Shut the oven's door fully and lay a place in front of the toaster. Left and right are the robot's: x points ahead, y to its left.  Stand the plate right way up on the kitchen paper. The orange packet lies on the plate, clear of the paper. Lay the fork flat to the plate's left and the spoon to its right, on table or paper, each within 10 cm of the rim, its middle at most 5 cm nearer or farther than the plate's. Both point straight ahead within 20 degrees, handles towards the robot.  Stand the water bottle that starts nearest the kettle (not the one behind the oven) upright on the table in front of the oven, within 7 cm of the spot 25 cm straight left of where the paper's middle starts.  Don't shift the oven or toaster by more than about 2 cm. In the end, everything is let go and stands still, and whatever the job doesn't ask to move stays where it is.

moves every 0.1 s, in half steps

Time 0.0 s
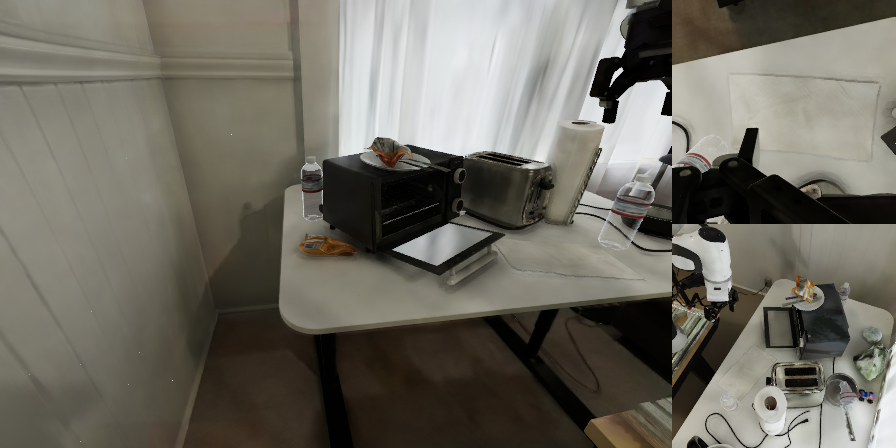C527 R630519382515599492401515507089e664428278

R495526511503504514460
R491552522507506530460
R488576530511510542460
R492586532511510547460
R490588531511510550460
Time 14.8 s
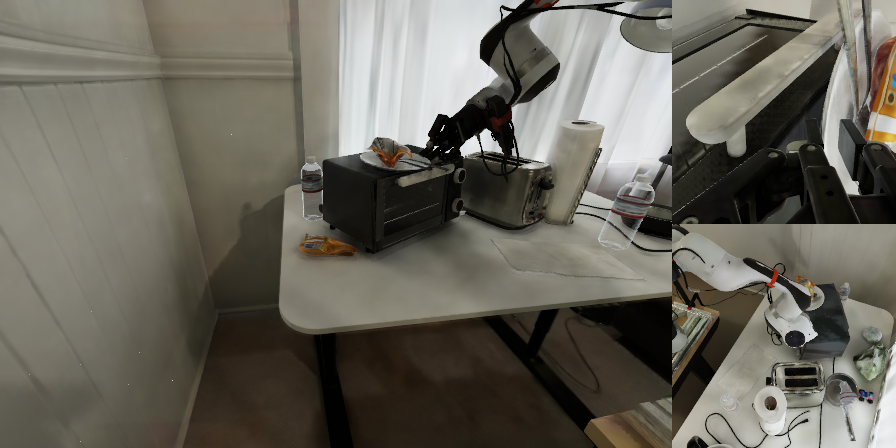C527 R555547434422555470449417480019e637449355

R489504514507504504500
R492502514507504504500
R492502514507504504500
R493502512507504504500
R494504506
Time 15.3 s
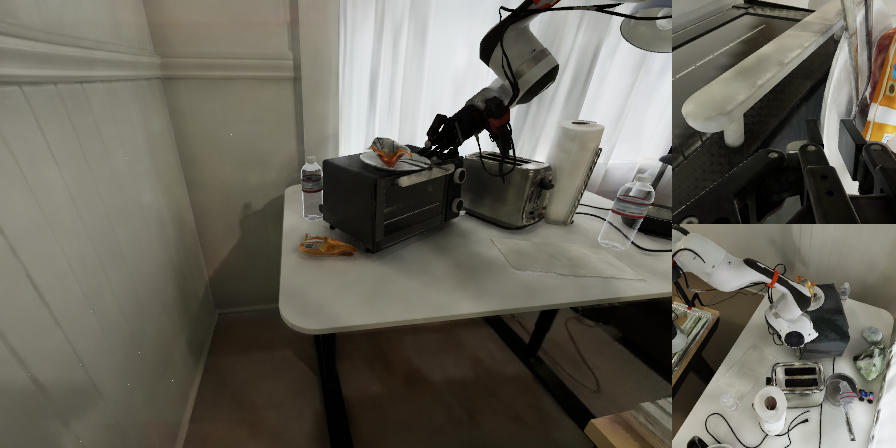C527 R554547436421554472450416479019e637450356

R496504502
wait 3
R502498497
R502498497
R502498497
R502498497
R502498497
R502498497
R502498497
R502498497
R502498497
R501496498
R501496498
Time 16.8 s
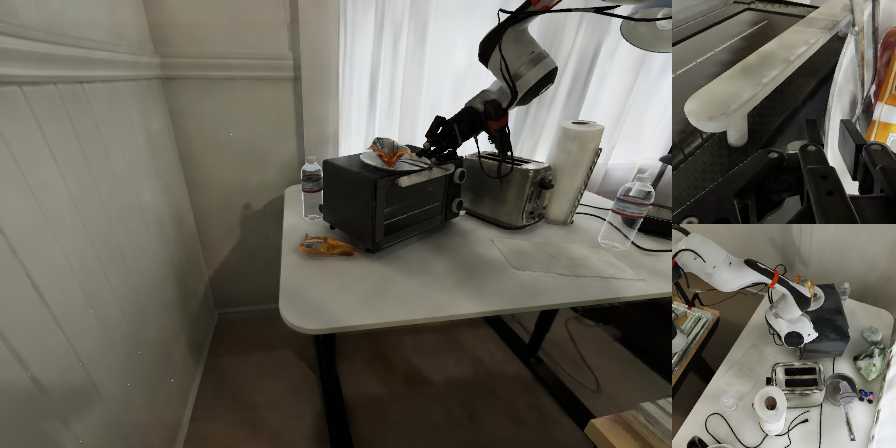C527 R553548436420554473450416478019e636450356

R503496499
R503496499
hold
hold
hold
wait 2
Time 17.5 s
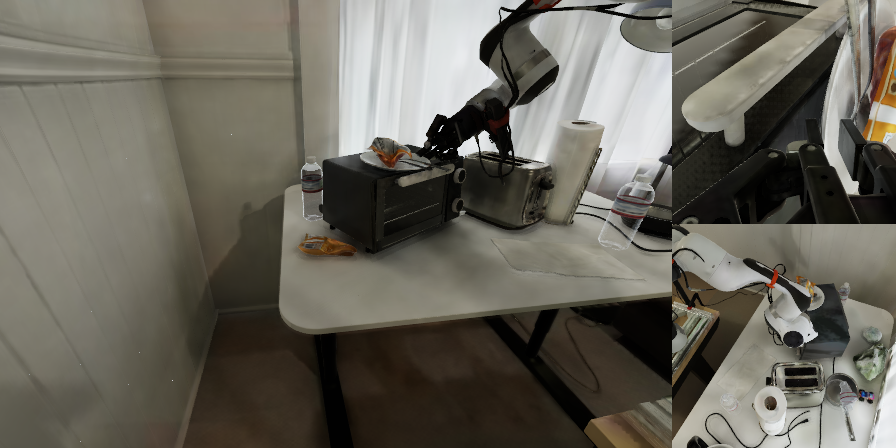C527 R554547436420554474450416478019e637449355

R500502500500498500482
R500500500500498500482
R500500500500498500485
R498500499500498500495
R498502499498498499495
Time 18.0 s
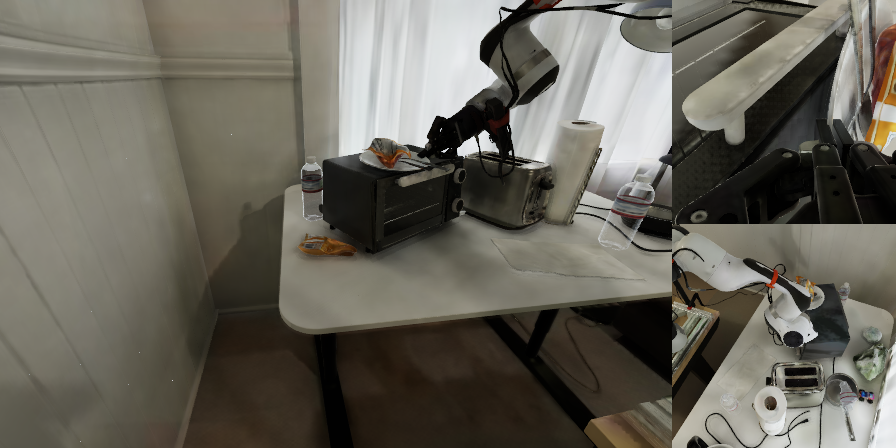C527 R554547436420554474450416478006e637449355

R498502499498498499495
R498496499498498503495
R498492499496498510495
R498484499493498515495
R498478499492498521495
R498474499490498524495
R499472502490498527496
R505464496490498524496
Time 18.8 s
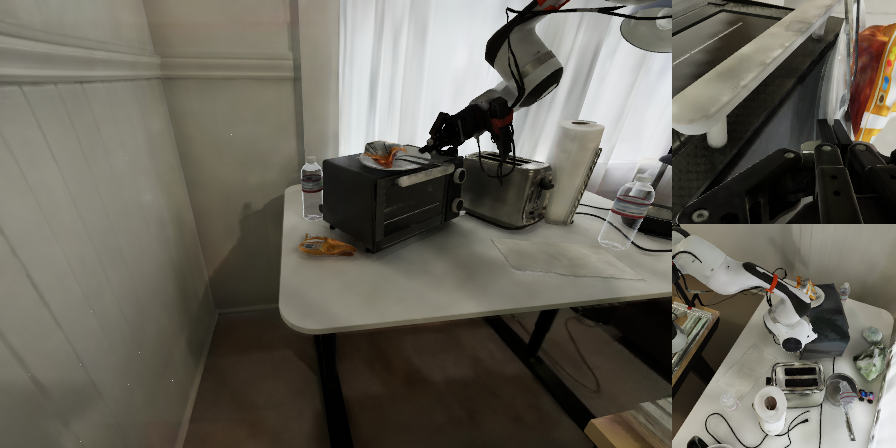C527 R554544435416546471458411481004e639449356

R509452489492498521497
R527444472493504519497
R544440457494510517497
R548440450495512516497
R559444440496516514497
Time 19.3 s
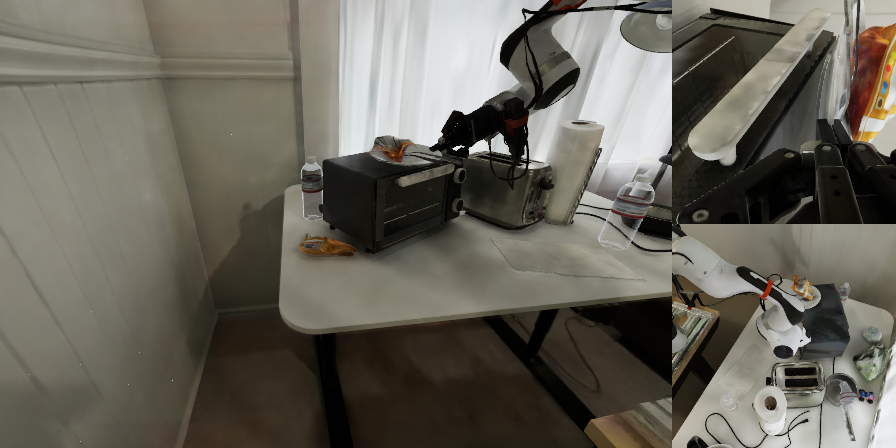C527 R559542432413541472462409484004e642447355

R566450435498520511497
R571460436499522509497
R576466434500524507497
R579468434500524507497
R577468437501524506497
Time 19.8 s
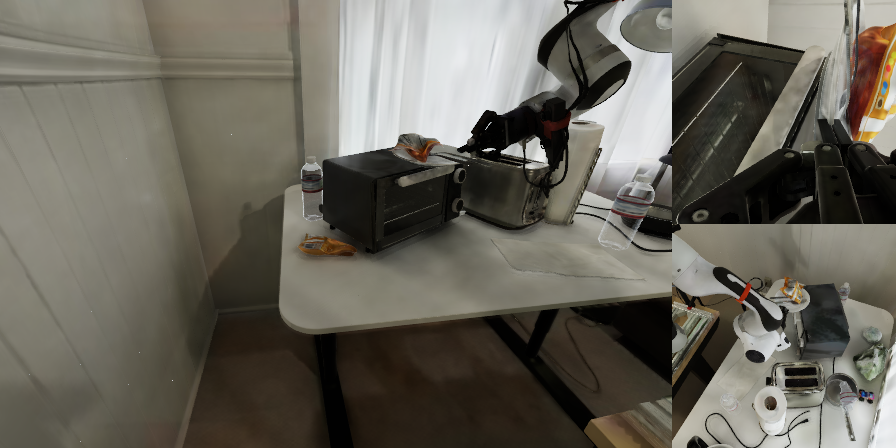C527 R574540421410539482462408489004e650436343

R576468439501526506497
R577468442501526506497
R575468443501526506497
R578474447503524507497
R582478452503524507497
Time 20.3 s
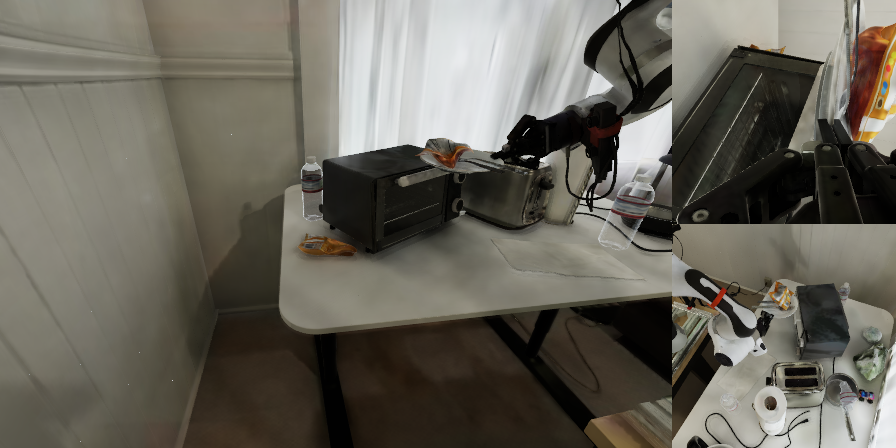C527 R588541410408539493461408494004e658430332

R579482457503524507497
R581488465503524507497
R580494470503522507497
R579496476503520507497
R579502483503520507497
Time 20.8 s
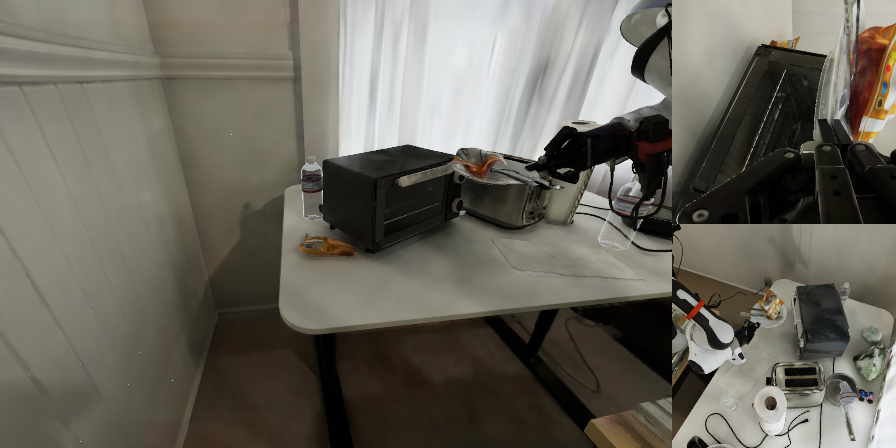C527 R603545403408539503461408499004e664427325

R581508487504518505497
R576510491504518505497
R576514496503516507497
R577520498503514507497
R574524502503510507497
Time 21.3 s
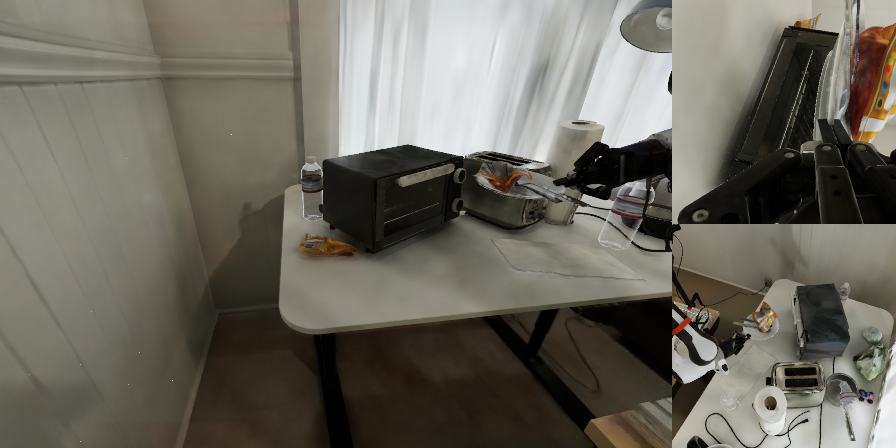C527 R619553400409540514460408503004e667427325

R575530504503508507497
R575536504502508508497
R574536506502508508497
R576538507502508508497
R579540509502506508497
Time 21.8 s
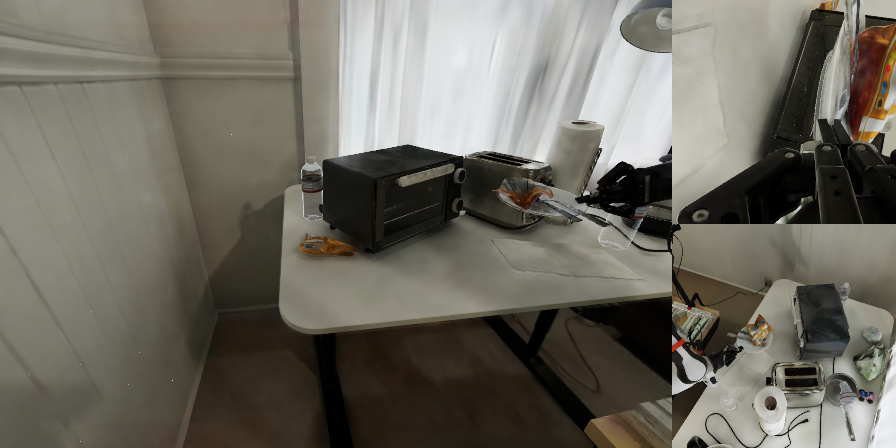C527 R633562398411540521460408505004e669430333

R577538513502506508497
R579540514502506508497
R579542514502506508497
R577542513502506508497
R575548512500506507497
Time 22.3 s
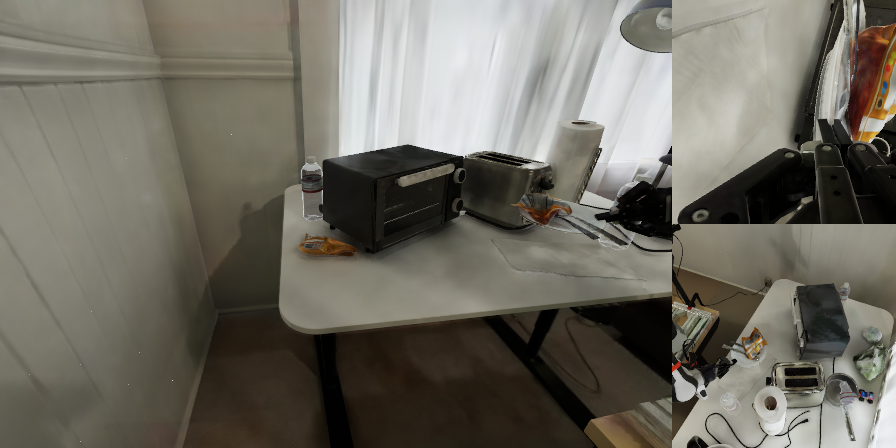C527 R647572398413540527460409507004e672436345

R573554512500506507497
R568556512500504507497
R553564514501502506497
R537566516502502504497
R522562518
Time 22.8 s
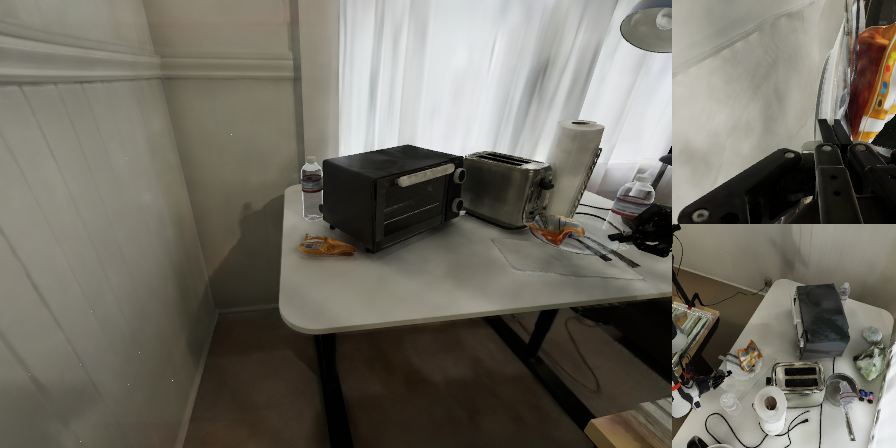C527 R658585397414543529458410510004e675445356

R509544520501502506497
R502534523503502507497
R500526523503502507497
R501520524503502507497
R501512524503502507497
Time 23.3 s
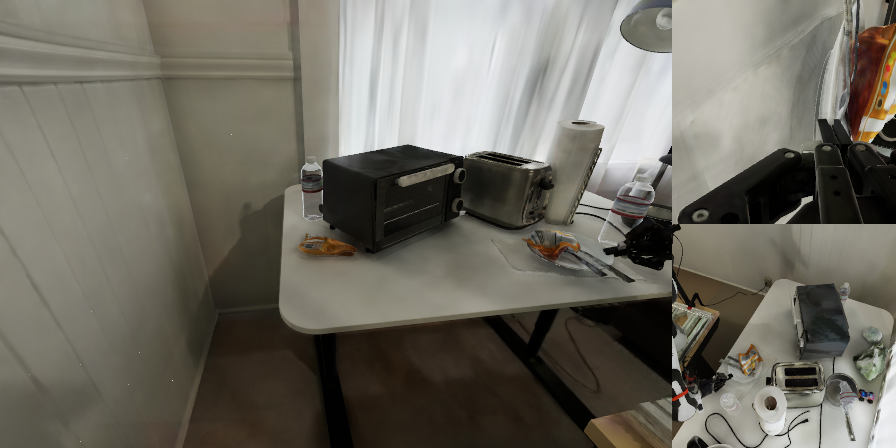C527 R659593396415545528456411511004e675451363

R502510523502502504497
R501508522502504501497
R501510522503504499497
R502514520501504494497
R501518517499504490497
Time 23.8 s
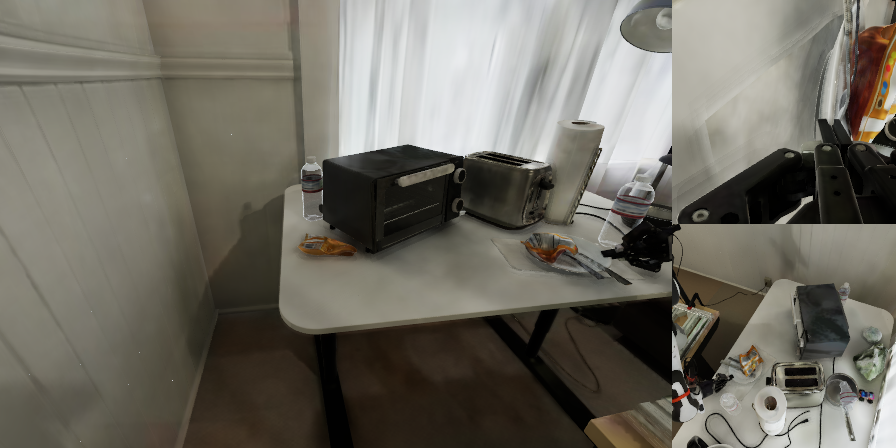C527 R659595397416546528456411511004e675452364

R501520517497504489497
R501518517497504489497
R500514514498502492497
R501512513498502492496
R501512513497504493496
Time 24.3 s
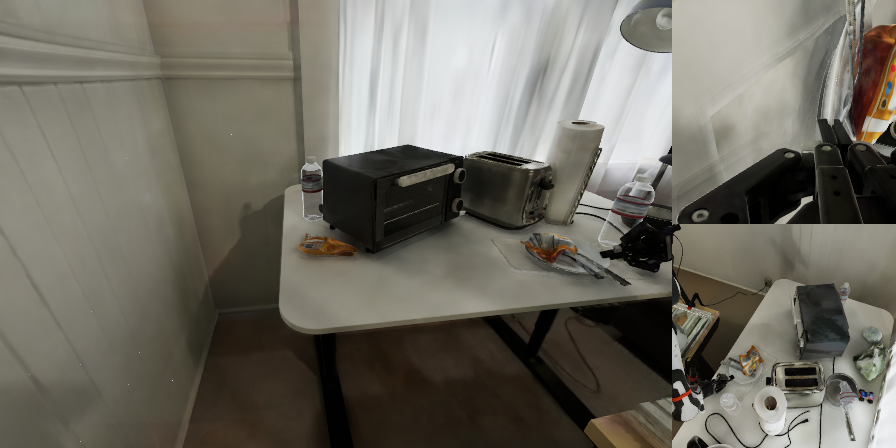C527 R659596398416547528454412511004e674452364

R501512513497504493496
R501512513497504493496
R500510512499504494496
R501508510
R501508510
R501508510
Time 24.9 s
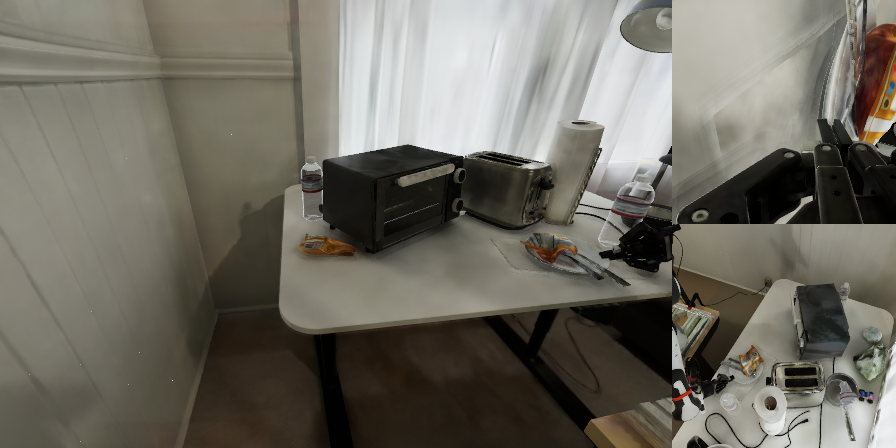C527 R659596398417548528453412511005e674452364

R501508510498502496514
R501508510498502496512
R501506510498502496511
R497498508
R512490503
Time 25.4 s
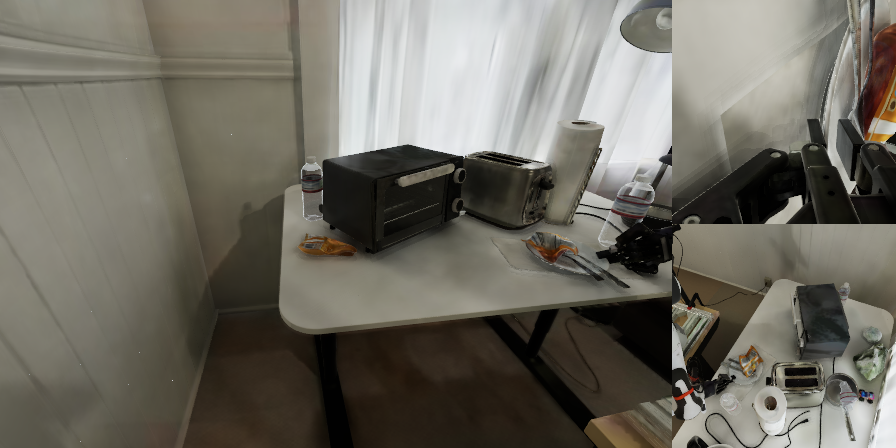C527 R659598399418550528451414512016e673452364

R527484498
R542478489500500500500
R555474480499500497500
R545464469496496483500
R529456461496492469500
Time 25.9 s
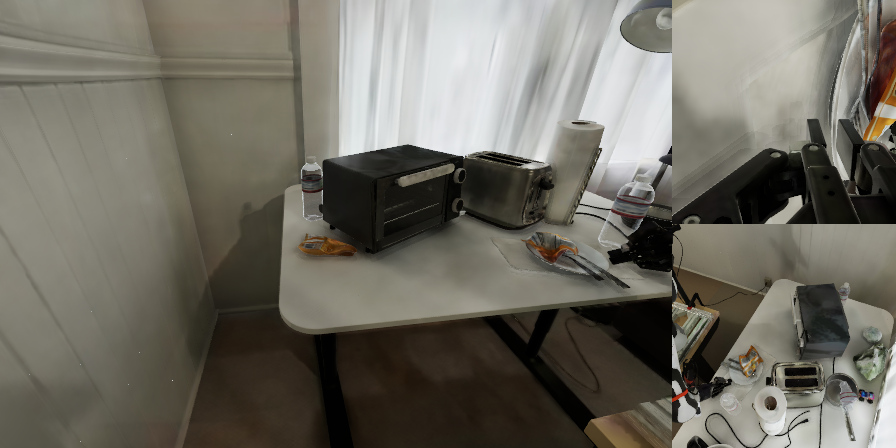C527 R665597398421554529447416512016e675451362

R504446455494488461500
R482436453494486456500
R471434451494486454500
R469436448495486455500
R469442448494486456500
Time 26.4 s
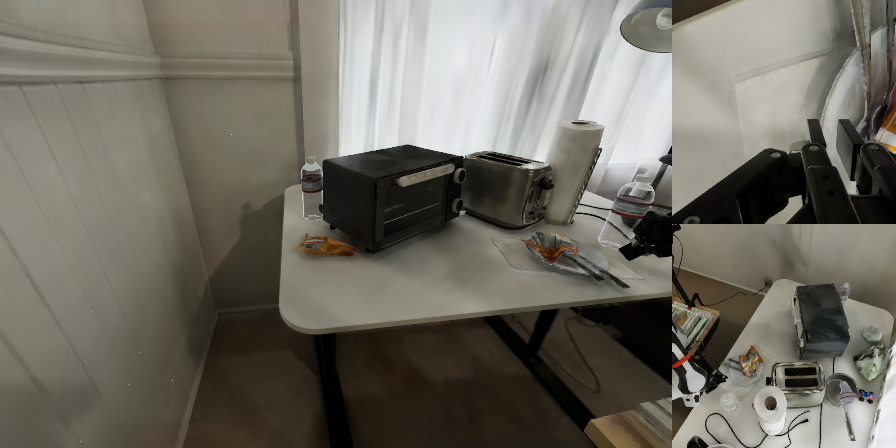C527 R666591392442579519421440510016e667434342

R469448448494484456500
R467458451494484456500
R462466455494482456500
R457476456494480456500
R455484458492480457500
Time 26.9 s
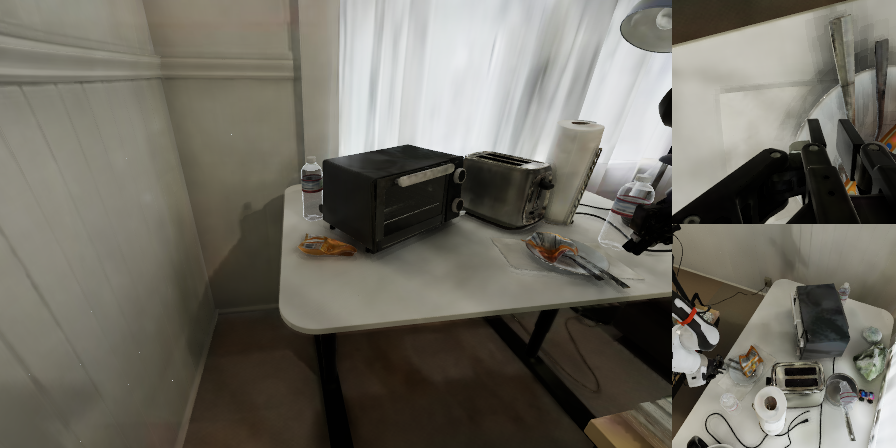C527 R660585386469594511405468503016e666426323

R456492461490480459500
R461496464492482464500
R468500464492486471500
R485504467493492481500
R496506469492494486500
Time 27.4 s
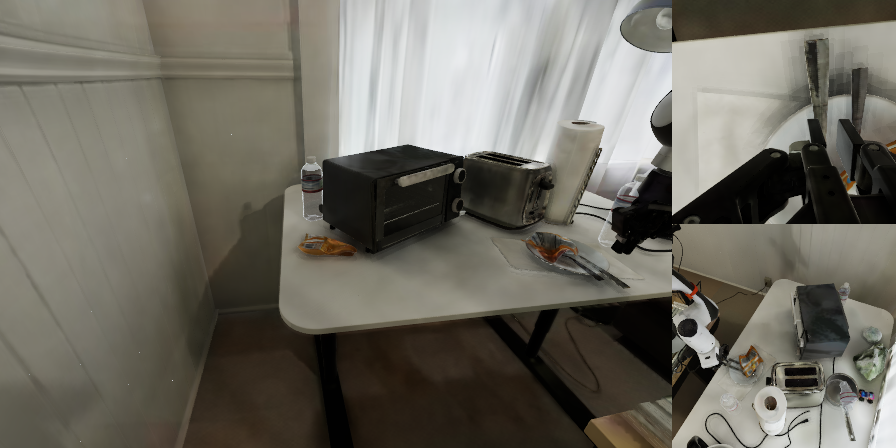C527 R652583383489599507401489493016e664425317

R501506472491494485500
R499506471489494484500
R496506469490494482500
R495508466488494481500
R501508465488494485500
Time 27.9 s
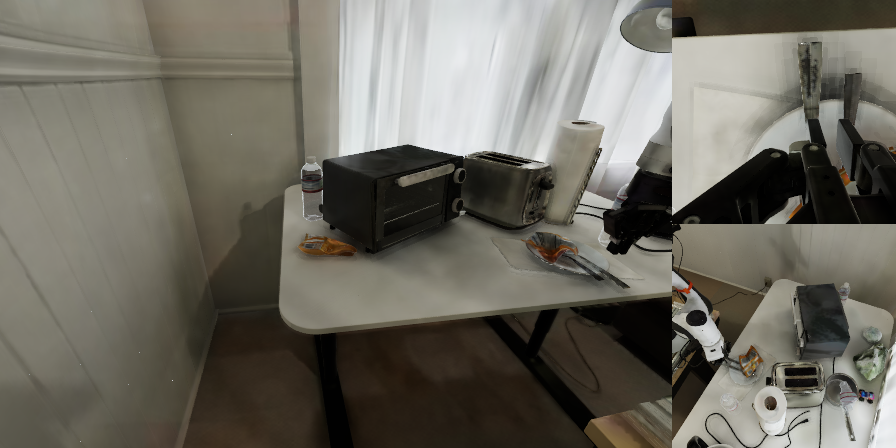C527 R649583383497600506401498490016e662425316

R508508468487498490500
R516508470488498493500
R518506471487500494500
R518506471487498494500
R518506471487498494500
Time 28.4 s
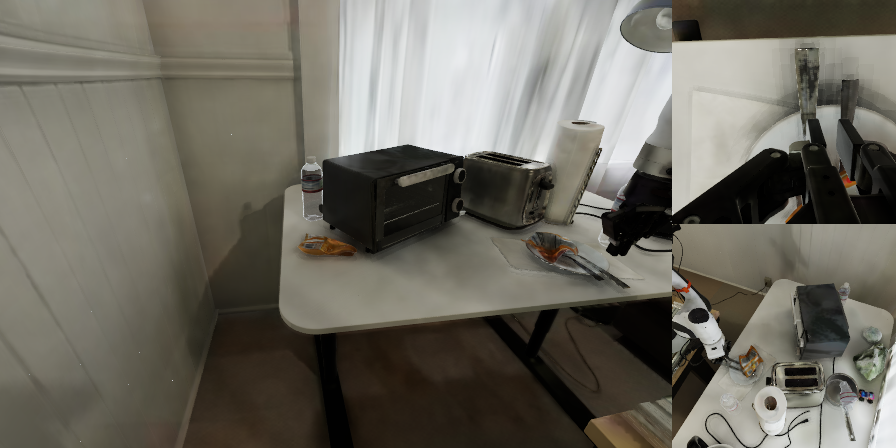C527 R649583381500600505401501489016e662425316

R515506476489498495500
R511504483493500496500
R505502489
R500500496
hold
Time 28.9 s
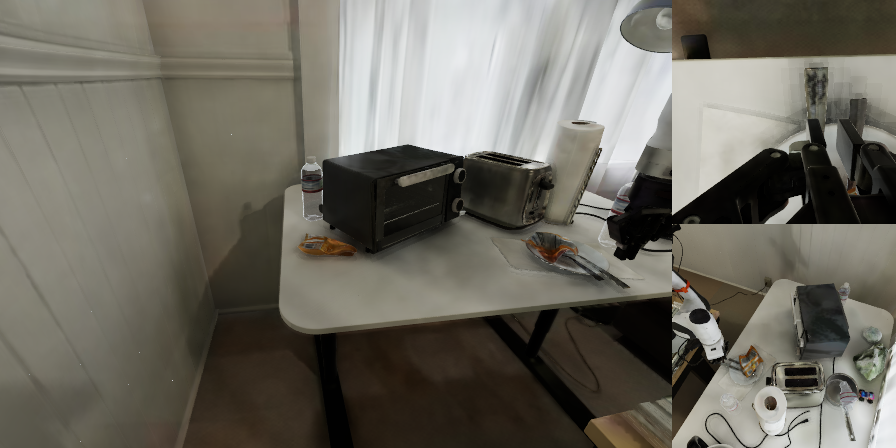C527 R651584379502600501401502489016e662425315

hold
hold
hold
R503522488498496503516
R507540478498492503516
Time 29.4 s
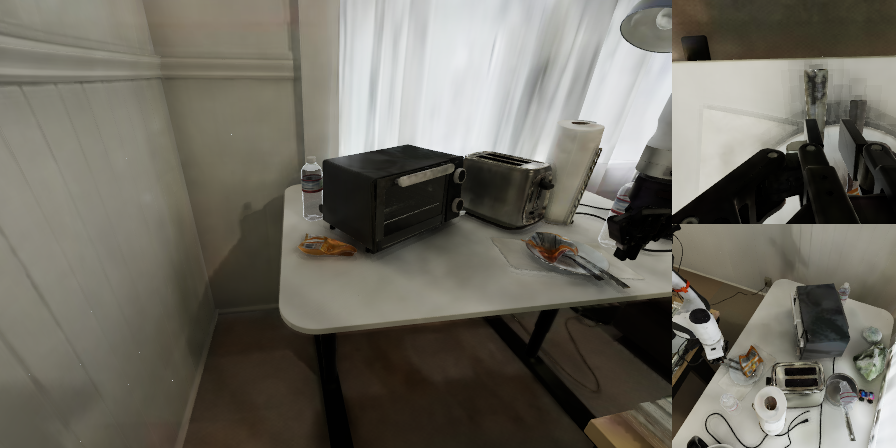C527 R651584378502600501401502489024e662425316

R505544477497490505513
R505554484499490506500
R505556496501492506500
R504556500501494506500
R503552502
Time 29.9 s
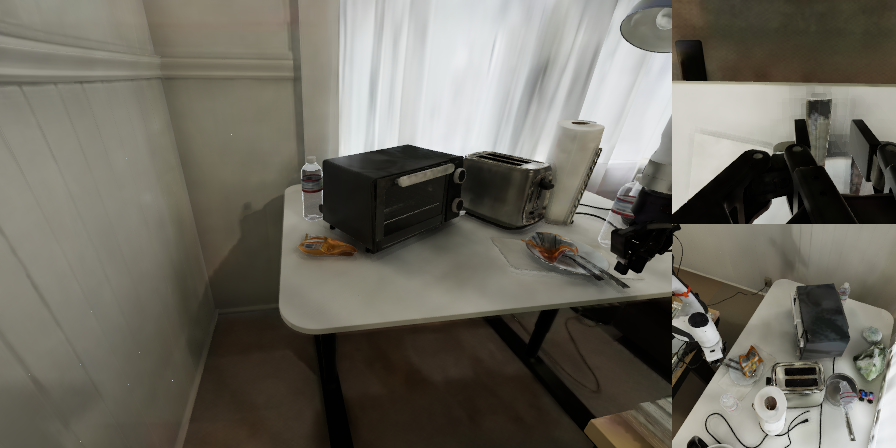C527 R651590374501600499401501484033e662426323

R502544504
R499538509
R497536512
R495536516
R496536514
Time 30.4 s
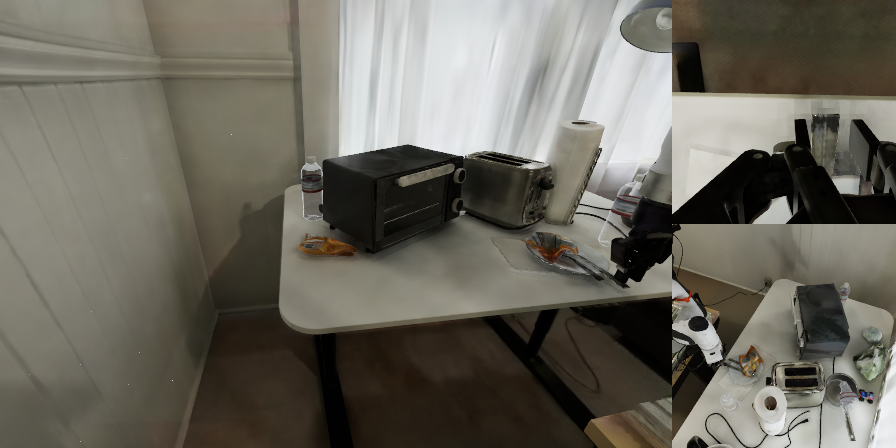C527 R652595373500600499401500483033e662428330

R496534514
R497528512
R499524513
R499520513
R499516513
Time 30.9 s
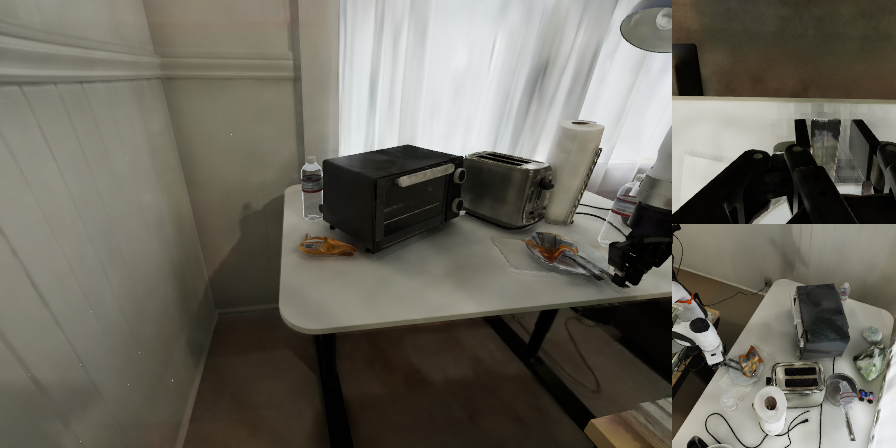C527 R652597373500600498401500484033e662430333

R499516513
R499516513
R498514511
R500512507
R500508504
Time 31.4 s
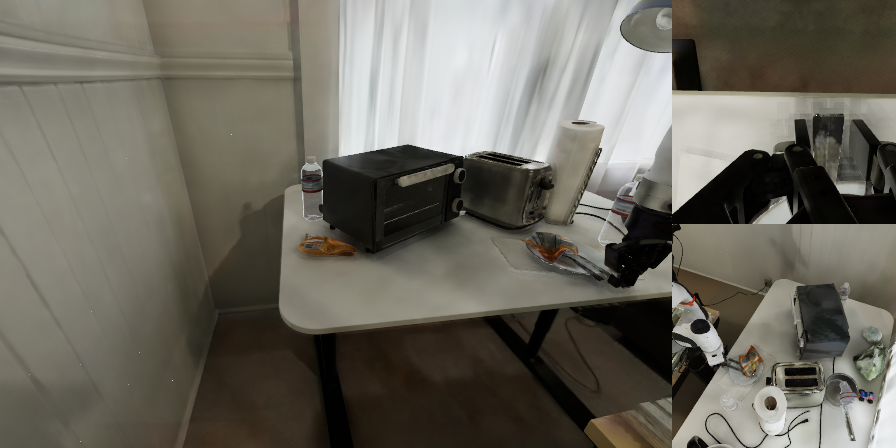C527 R651598375499600500401499484033e661431336

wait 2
R500496500
R500494500
R501494498
R501494498
R501494498
R501494498
R501494498
R501494498
R501496498
R499496497
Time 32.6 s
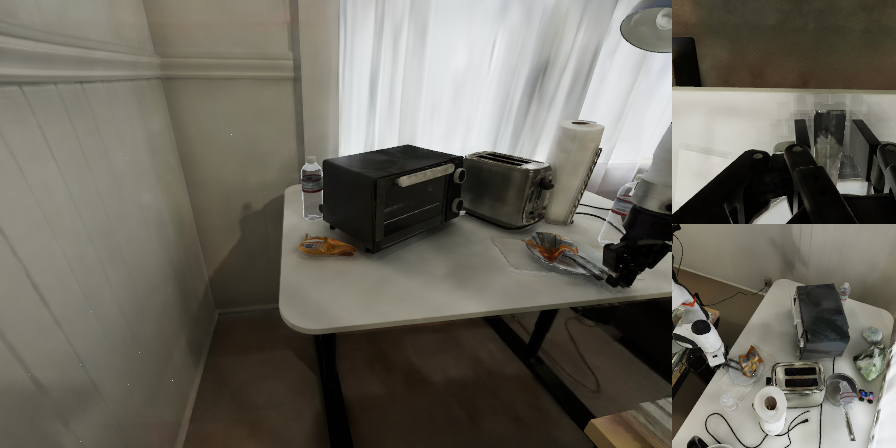C527 R651599376499600500401499484033e661432338

R500498496
R501498494
R501500494
R500500496
hold
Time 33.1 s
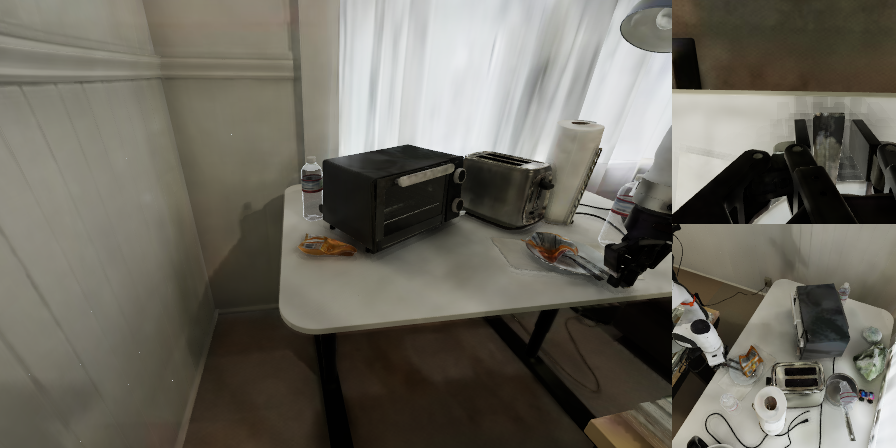C527 R651598375499600500401499484033e661431337

hold
hold
R500500500498500499468
R500500500498500499468
R500500500498500499472
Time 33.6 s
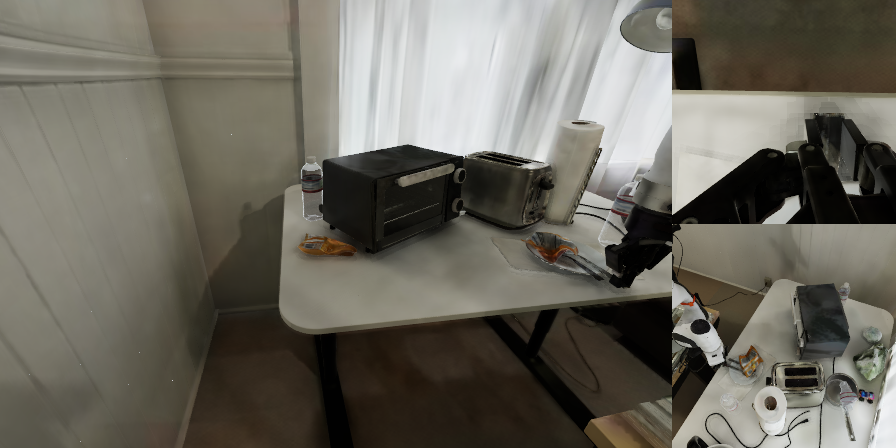C527 R651598375499600500401499484020e661431337

R500500500498500499481
R500500500500500500482
R500500500500500500482
R514492504
R529486506
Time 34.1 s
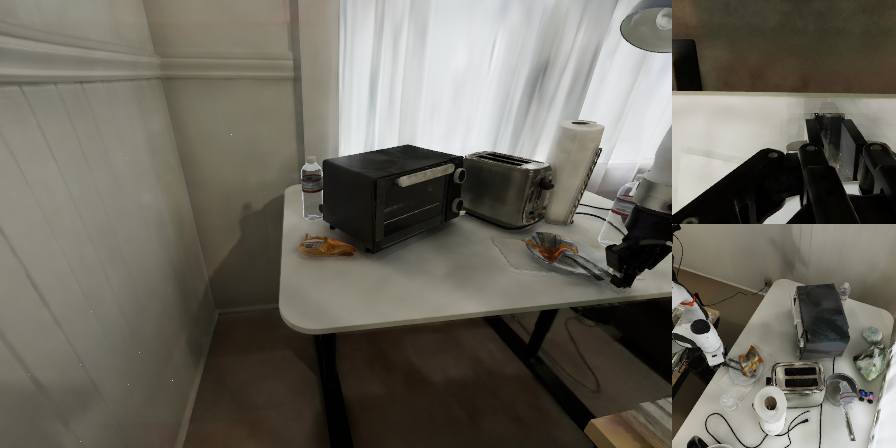C527 R652598375500600499401499484019e661431336

R555476511
R576468514
R568434516
R550402517
R500382514503494499490
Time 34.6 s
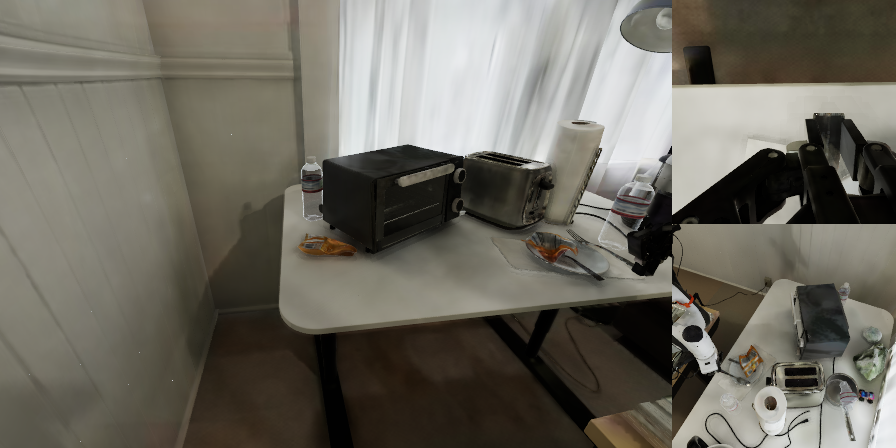C527 R662590377499600497401499487019e664427325

R461370513506492499490
R430402506506490499490
R413436500507492500490
R408470492504494500490
R405492490
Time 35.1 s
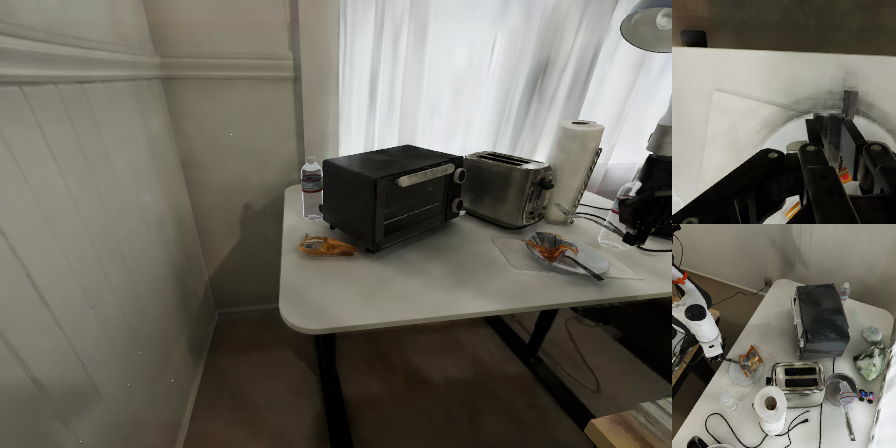C527 R650575379501600500402501481019e659424302

R404500492
R404502494501498503490
R400502499
R395500503
R394502504498498503490
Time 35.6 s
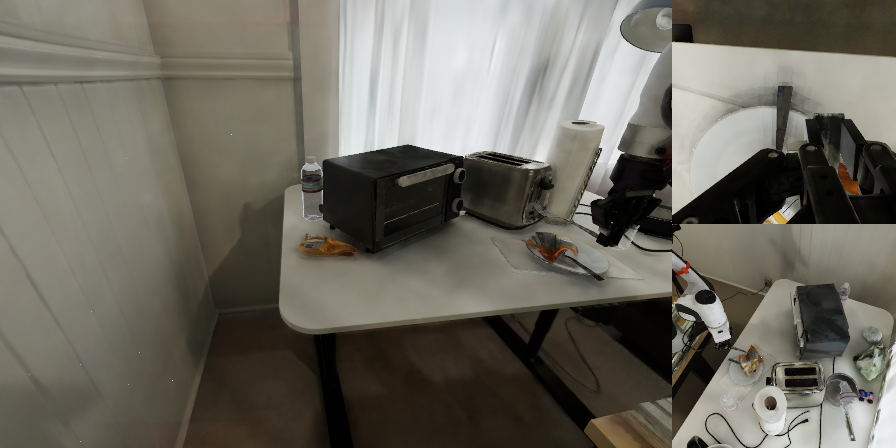C527 R634574376502600501402502479019e657424300

R391514505497498505490
R389526504496498507490
R394534504494498506490
R411560506494498506490
R430584510497498505490
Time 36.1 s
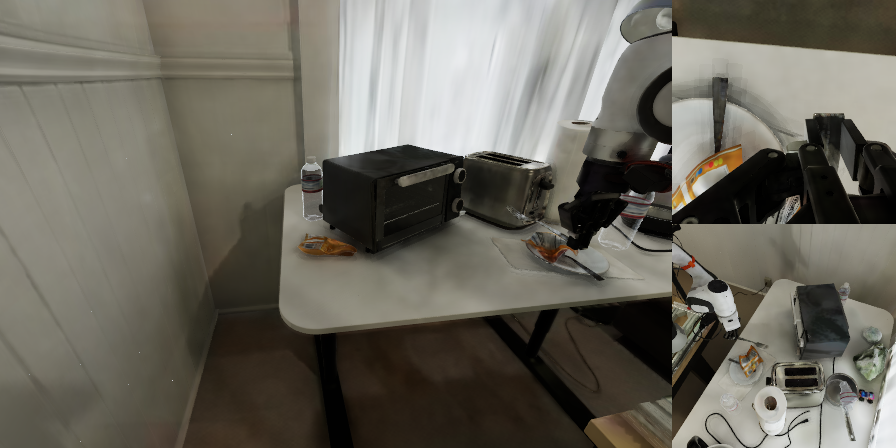C527 R620576375504600501403504477019e655425308

R445598513497500508490
R456604510496502510490
R461596509494502513490
R464584508494502513490
R466572509494502513490
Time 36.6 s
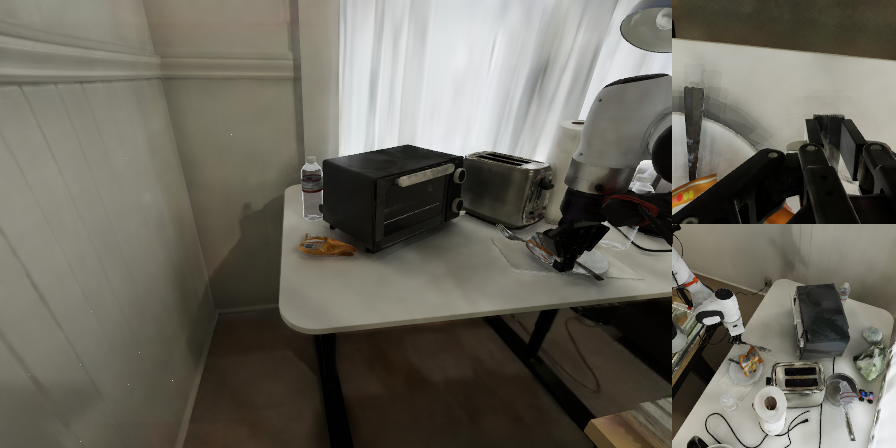C527 R618590376505600501403505477019e655429329

R465560507495502511490
R464544506497502512490
R465538504498500511490
R467534503498500511490
R470534503499500509490
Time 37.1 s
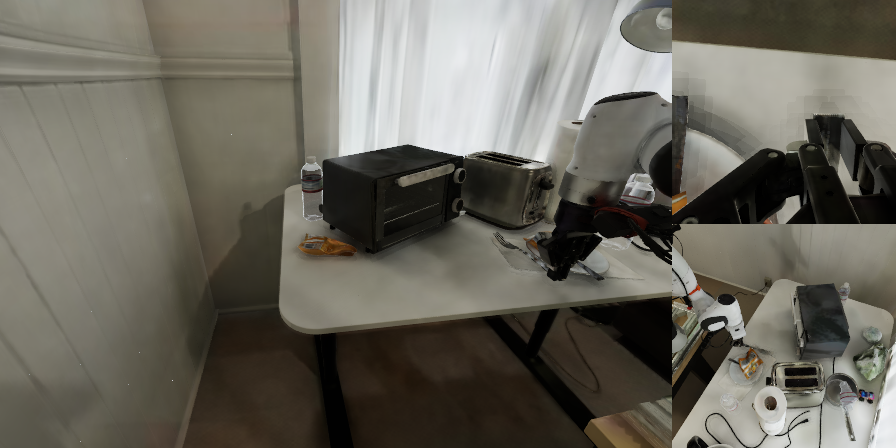C527 R618595377504600500403504478019e654432338

R471536501499500509490
R471536501499500509490
R471534501498500511490
R471530501496500510490
R471524501496500510490
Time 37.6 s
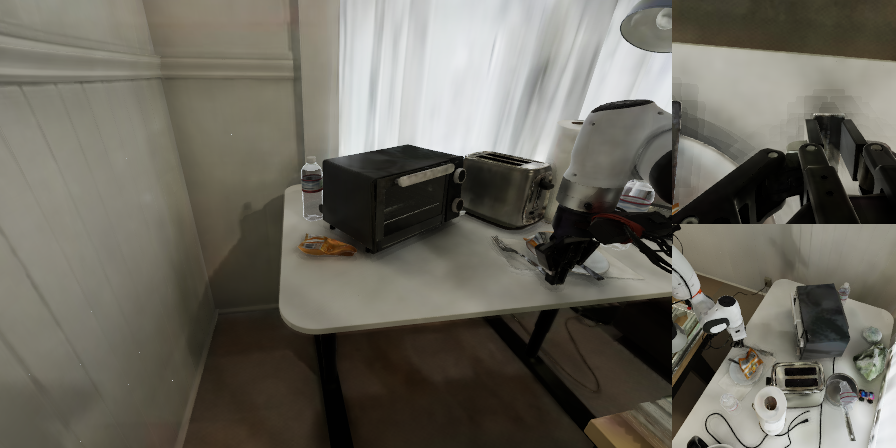C527 R618598377504600500403504478019e653434340

R473520502499498509490
R474518500499498509490
R475518499499500509490
R478518498497500508490
R484514499
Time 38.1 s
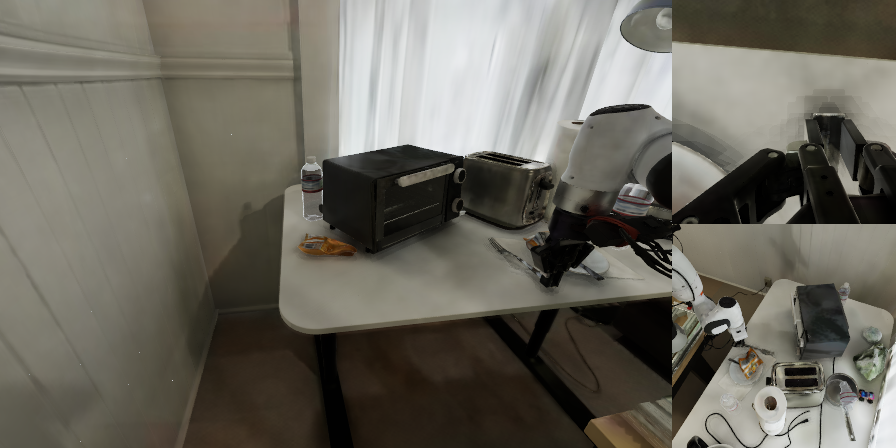C527 R615600377501600500403501478019e652435343

R490508501
R496502502
hold
hold
R504498498
R504498498
R504498498
R504498498
R504498498
R504498498
R504498498
R504498498
R502498497
R502498497
R501498498
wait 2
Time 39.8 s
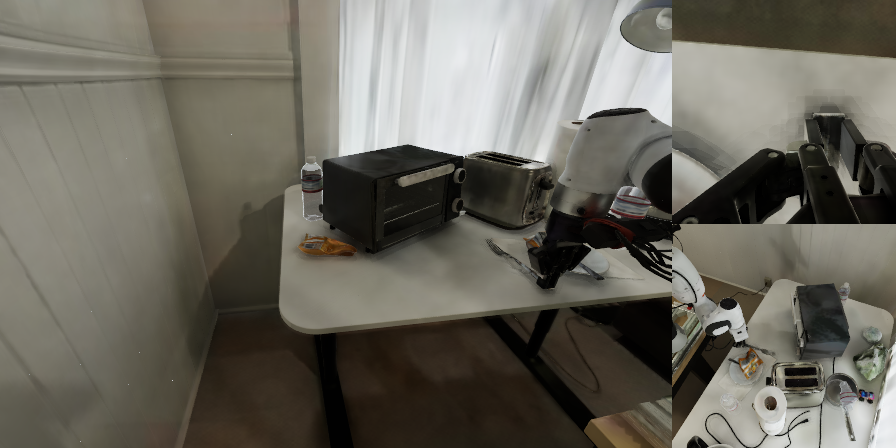C527 R614601377500600499403499478019e651437345

hold
hold
R499496497500500500514
R499496497500500500513
R500496500500500500513
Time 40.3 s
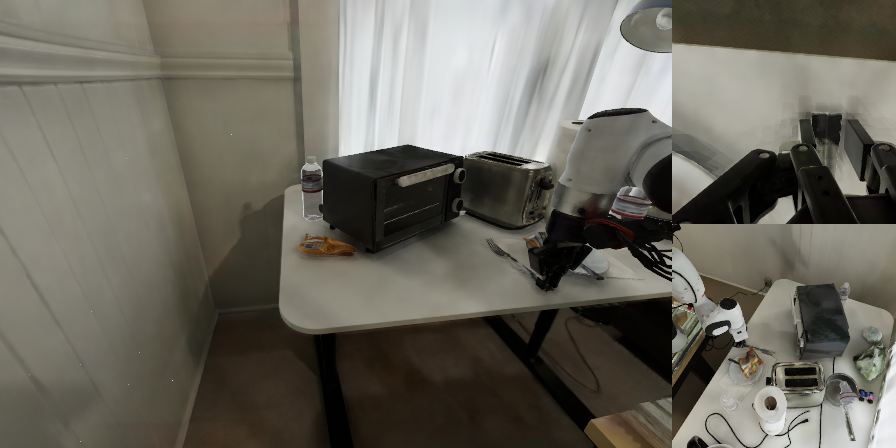C527 R614601376499600499403499477030e652437345

R499496502500500500506
R500496504
R501498503
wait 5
R502500501
hold
R502474501
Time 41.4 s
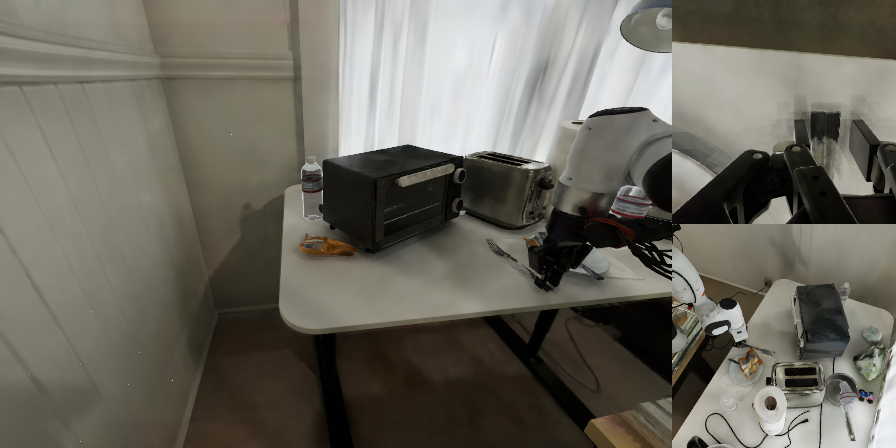C527 R614600377499600499403499478033e652436343

R502448501
R522412502
R547386504503502495500
R582404504504502493500
R607430503505502492500e492456354
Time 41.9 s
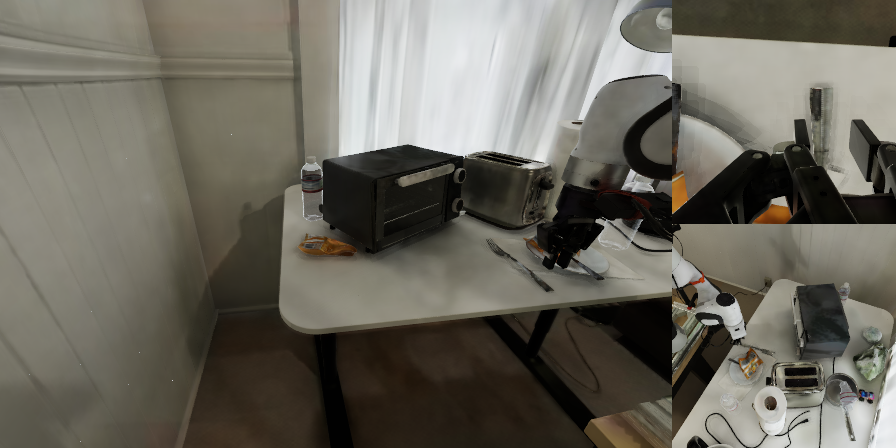C527 R616589378496600497402496480033e655429330

R613454500505502492500
R587474500503502495500
R568484500
R554490503501502498500
R548492506
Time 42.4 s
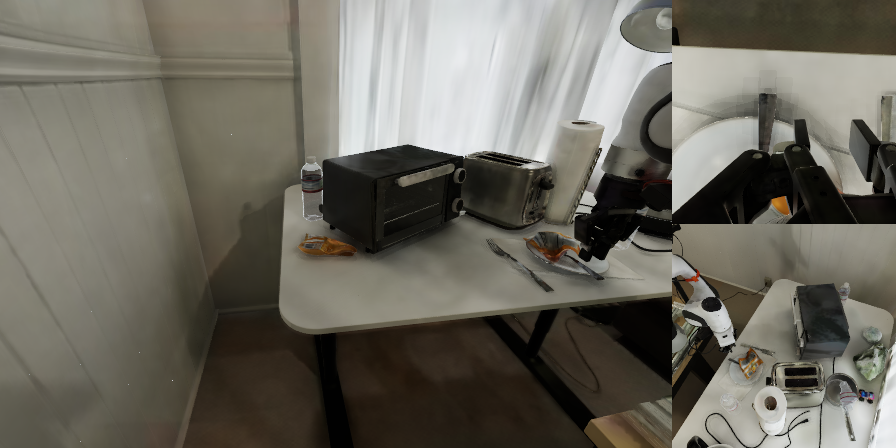C527 R633584377500600500402500482033e655425316

R542492508
R534492510500502500500
R527492510
R522494509
R521494508
